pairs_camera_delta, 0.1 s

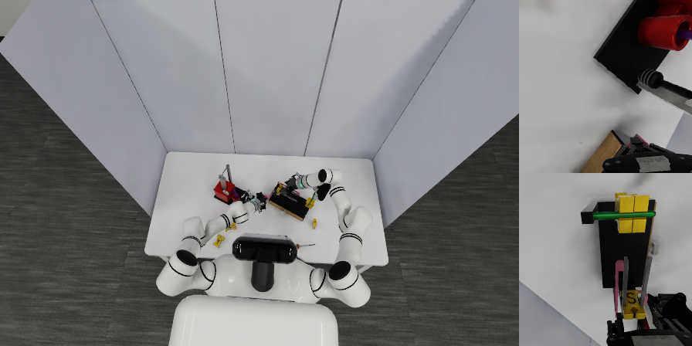R 124 68 1433, -45 17 88, -52 74 -42, 50. L 27 134 1523, 33 -11 94, -25 -97 -2, 0. Camera 1458, 0 -48 -88

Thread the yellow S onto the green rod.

R: position x=-6 y=+3 z=+10 grip=+1 | L: rotation rx=+0.0 ry=+0.0 rz=+0.0
